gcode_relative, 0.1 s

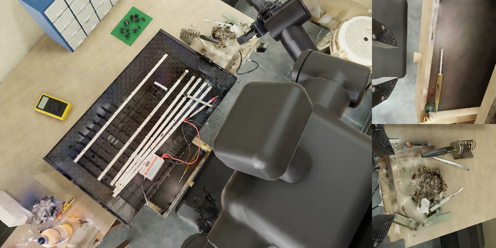R 289 -528 144, 40 -6 -91, -17 -98 -1, 91. L 71 109 -21, 38 -34 -86, 1 -93 37, 50. Camera 125 142 1173, 14 -20 -97, -82 -57 0

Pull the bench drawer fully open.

T1 G91 G1 X0.0 Y0.0 Z0.0 A0.0 B0.0 C0.0 S89.9
T2 G91 G1 X0.0 Y0.0 Z0.0 A0.0 B0.0 C0.0 S49.9
